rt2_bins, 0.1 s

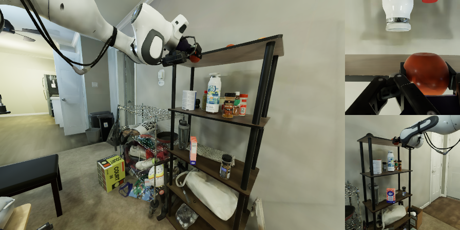R 823 28 309, 98 0 -19, 0 100 -1, 53. Camera 289 -379 124, 67 71 -20, 73 -68 5

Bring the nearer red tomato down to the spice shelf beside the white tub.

0 128 130 121 128 128 128 217
